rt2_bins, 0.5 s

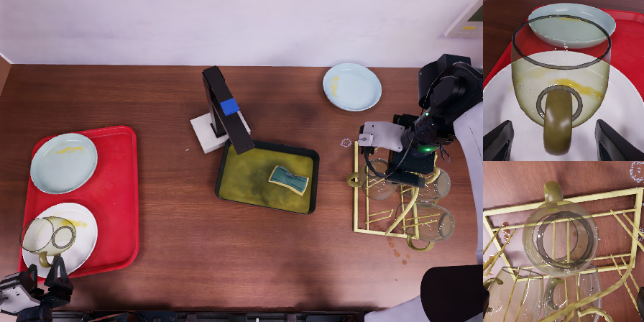R 355 -327 189, 0 -12 -99, 96 -28 4, 96. L 129 450 70, 90 28 -34, 31 -95 2, 57. Camera 149 -1 707, 36 1 -93, 2 -100 0

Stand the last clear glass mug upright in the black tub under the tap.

0 128 128 128 128 128 128 0 128 127 127 125 128 129 106
